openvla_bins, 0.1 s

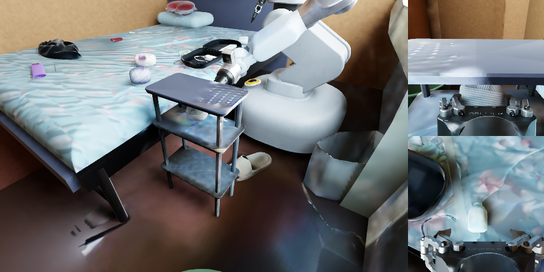R 328 -796 1445, -39 68 63, 20 -60 77, 103. L -23 -81 699, -55 73 -41, -81 -34 47, 67. Camera 407, -2 -79 -61

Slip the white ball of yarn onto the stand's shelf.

128 128 128 128 128 128 255 126 130 125 126 128 129 138
